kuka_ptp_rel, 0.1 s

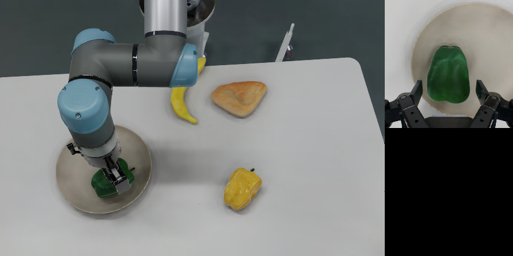R joints 101 -114 -90 -65 90 56, 646 -13 76, 0 0 -100, -71 -70 0, 79. Camera 962 214 970, -45 -7 -89, -18 98 1

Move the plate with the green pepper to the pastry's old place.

PTP_REL {A1 0.00, A2 -0.12, A3 -0.20, A4 0.29, A5 0.00, A6 0.00}
GRIP(79.0)
